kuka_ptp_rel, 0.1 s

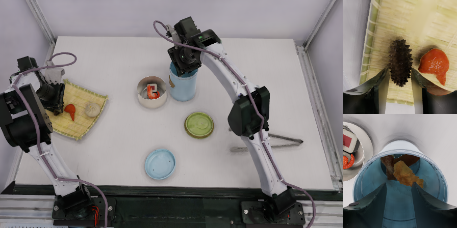R joints 31 142 146 -63 0 0, 479 -14 132, 43 26 -86, 52 -86 0, 34. L joints 26 115 80 -37 11 30, 375 472 31, 36 -4 -93, -10 -100 0, 28. Camera -175 13 945, 50 2 -87, 2 -100 0

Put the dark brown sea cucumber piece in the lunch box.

R: PTP_REL {A1 0.01, A2 -0.08, A3 -0.03, A4 -0.02, A5 0.00, A6 0.01}
R: GRIP(33.1)
L: GRIP(21.7)
